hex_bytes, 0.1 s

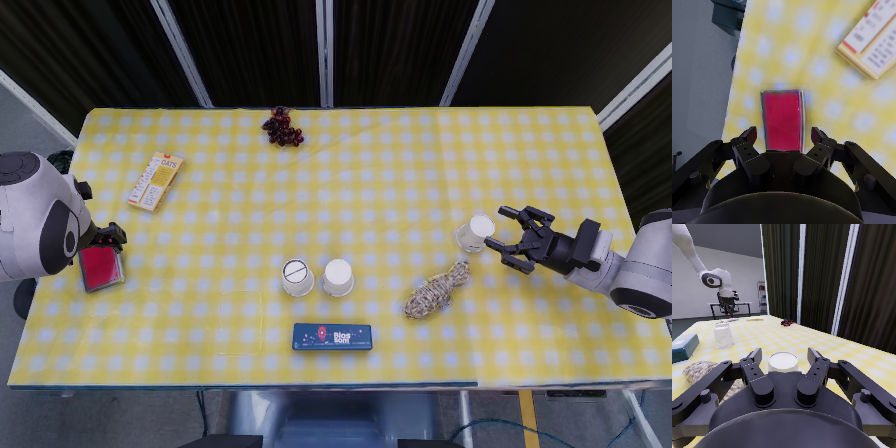R 343 737 309, -85 12 51, 51 1 86, 72. L -512 782 259, -19 98 -7, 91 20 35, 85. Camera 835, 1 92 39, 100 -1 0

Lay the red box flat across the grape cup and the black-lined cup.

8008008008008008002707FE81185A800800800000
